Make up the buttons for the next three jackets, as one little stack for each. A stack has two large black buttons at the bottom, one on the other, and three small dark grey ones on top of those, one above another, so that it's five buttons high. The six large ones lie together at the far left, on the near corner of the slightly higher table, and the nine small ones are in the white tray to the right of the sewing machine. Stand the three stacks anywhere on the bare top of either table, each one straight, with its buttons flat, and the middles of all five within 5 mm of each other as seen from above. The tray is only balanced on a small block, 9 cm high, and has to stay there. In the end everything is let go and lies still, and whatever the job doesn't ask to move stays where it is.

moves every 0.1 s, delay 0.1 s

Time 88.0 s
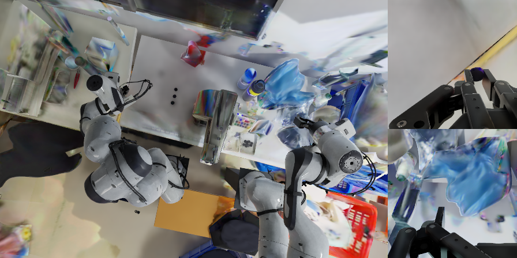C586 R622745282508587548402500518088e576702138 L407814318501600506415504447019e444679229

L560504516506520500490e493501491
L561504516506520501490
L560505516506519502490
L562507518506519503490
L561509517506520503490
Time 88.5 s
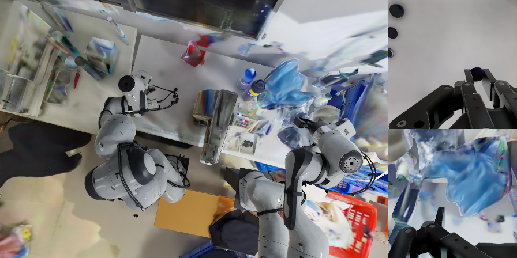C586 R622745282508587548402500518088e576702138 L439817326503599515402505482019e446678229

L559513517506519503490
L559516517506519503490
L549518516505516503490
L549520516504515502490e499510535
L544521514503511501490e493512534
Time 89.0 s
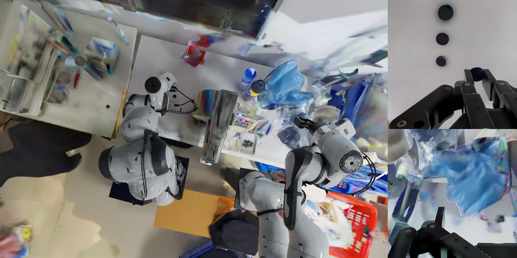C586 R622745282508587548402500518088e576702138 L462822332503598521400501509019e456678240

L542522512502508501490e494513535
L530518508501505501490e498510527
L518512504501503501490e500507518
L505506502
L496500502
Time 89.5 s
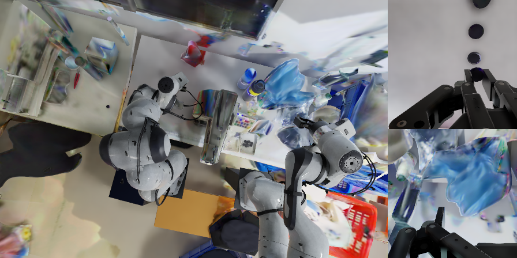C586 R622745282508587548402500518088e576702138 L475828335504597523402500517019e455681249

hold
L503500500
hold
hold
hold
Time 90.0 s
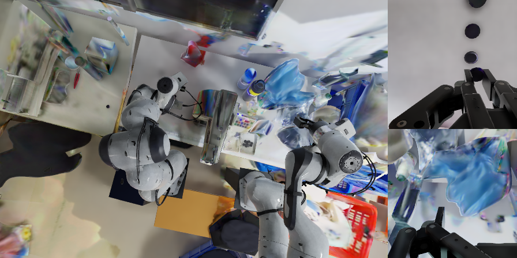C586 R622745282508587548402500518088e576702138 L474828335504597523402500517019e454682249

hold
L500504501
L500508502
L501516503
L500520504
L500518503
L499511502
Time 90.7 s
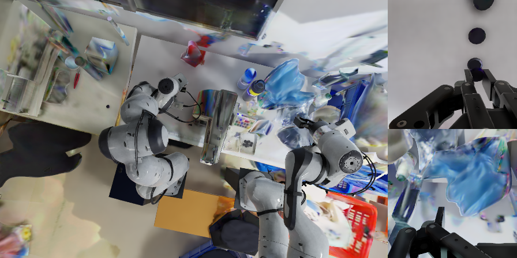C586 R622745282508587548402500518088e576702138 L474835336504597523402500517019e453685255

L499507501
L500508501e490507507
L500507502e486508507
L497505503
L498502501
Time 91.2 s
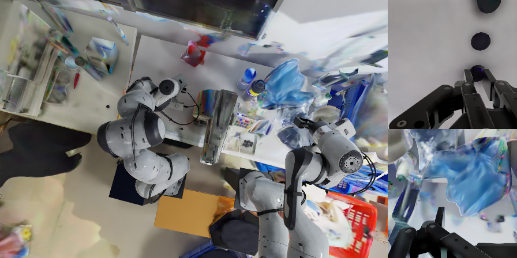C586 R622745282508587548402500518088e576702138 L474839336504597523402500517019e450688260

hold
Le493501499
L498500501e492501499
L498500501
hold
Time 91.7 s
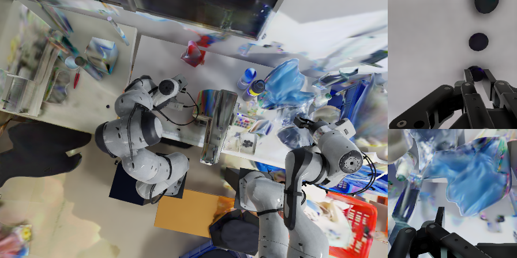C586 R622745282508587548402500518088e576702138 L474839336504597523401500517019e448689260

hold
hold
hold
hold
hold
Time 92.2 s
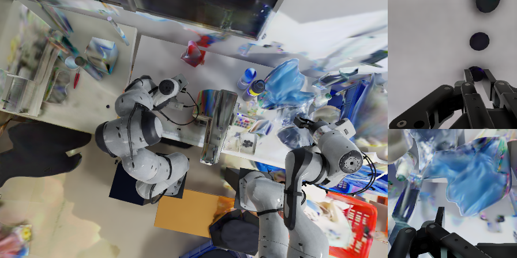C586 R622745282508587548402500518088e576702138 L474839336504597523402500517019e448689261

L500500500500500500514
L500500500500500500512
L500500500500500500512
hold
hold
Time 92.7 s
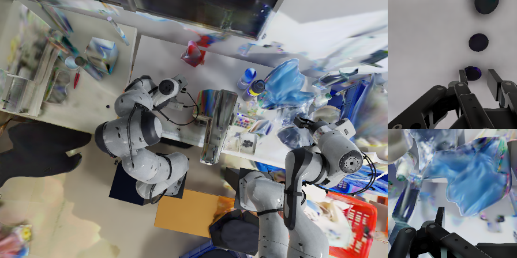C586 R622745282508587548402500518088e576702138 L474839336504597523402500517031e447689260

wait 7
L500499500
L500496500
L500493500e493497492
L499487499e495493486
L499483499
L495473497498498500500
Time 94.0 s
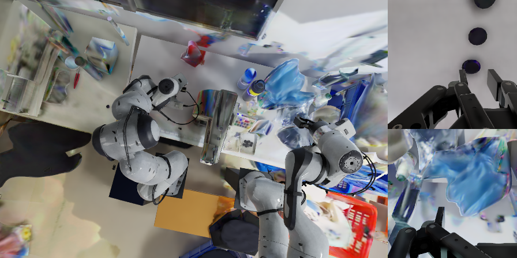C586 R622745282508587548402500518088e576702138 L474836337504597523402500517031e446687256

L491466494497496500500
L470465488496494500500
L455469483495492499500
L442478480495491498500e481493457
L430482477494489498500e470498457
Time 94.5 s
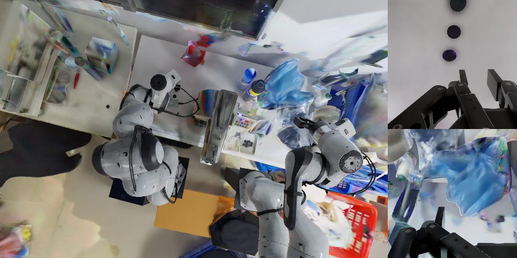C586 R622745282508587548402500518088e576702138 L465822334502598520400501509031e449680240

L422487474494488498500e467501459
L418491474494488498500e470503463
L425495476495490499500e477504472
L441499481496492499500
L449501484496492500500
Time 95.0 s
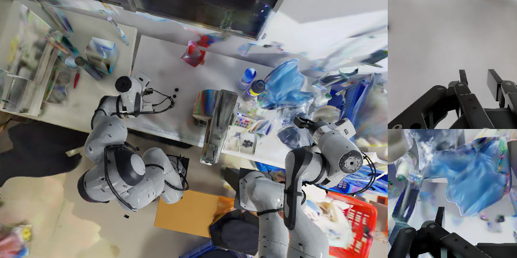C586 R622745282508587548402500518088e576702138 L429818323502599511401503490031e437681226

L443500483495492500500
L441501483495492499500
L444502484496492499500
L445505485496492499500
L444506484496492500500
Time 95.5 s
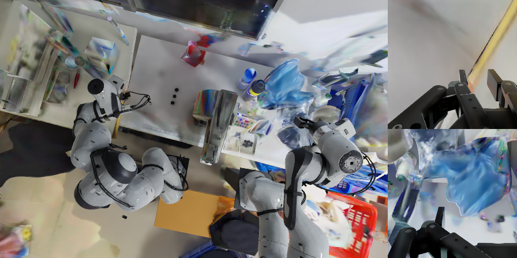C586 R622745282508587548402500518088e576702138 L399819313500600504404501474031e432683223

L453508487497494500500
L461509490498496500500
L475508493
L481506496
L493504499
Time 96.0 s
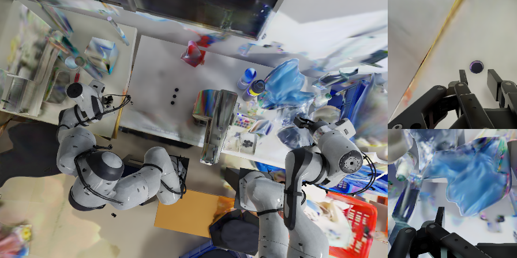C586 R622745282508587548402500518088e576702138 L378822307500600500406500465031e423688222

L498502500
L502501501
hold
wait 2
L501507500
L501513500
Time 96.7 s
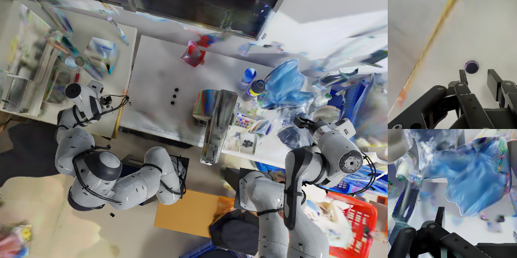C586 R622745282508587548402500518088e576702138 L377823307500600500406500466031e421689222

L501517502
L500517502
L499513501
L499510501
L499507501
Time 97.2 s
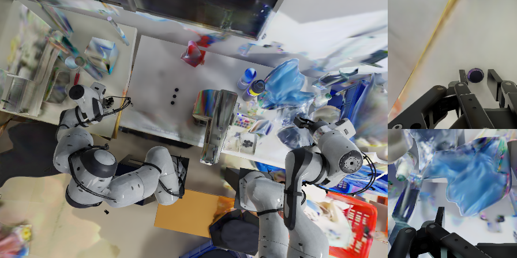C586 R622745282508587548402500518088e576702138 L377830307500600500406500466031e417692223

L500505501
L500504501
L500502501
L500502501
hold
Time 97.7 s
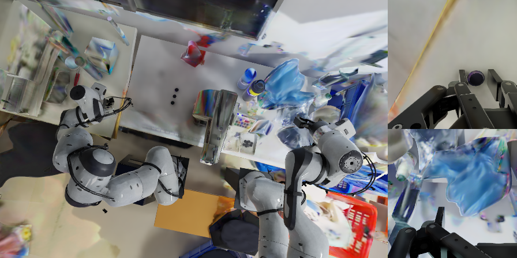C586 R622745282508587548402500518088e576702138 L377832307500600500406500466031e416693223

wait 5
L500500501500500500470
L500500501500500500470
L501499500500500500474
L502498499500500500483
L502493499500500500483
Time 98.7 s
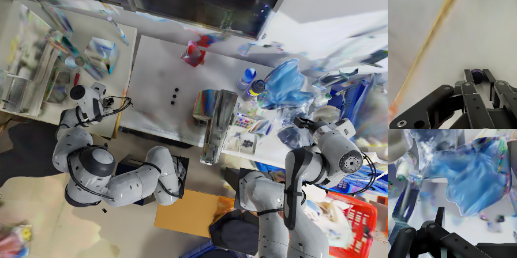C586 R622745282508587548402500518088e576702138 L377832307500600500406500466018e416693223

L502488499500500500483
L500478498
L500473498
L501476498
L502483498
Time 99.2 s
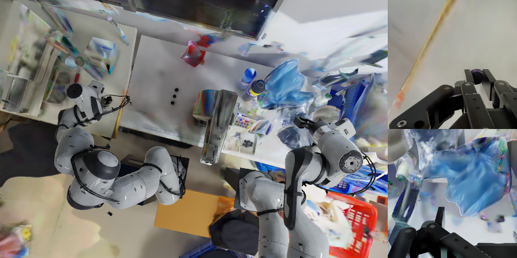C586 R622745282508587548402500518088e576702138 L377824308499600500406500466018e420690222

L502493498
L500497498
L500499498
hold
hold
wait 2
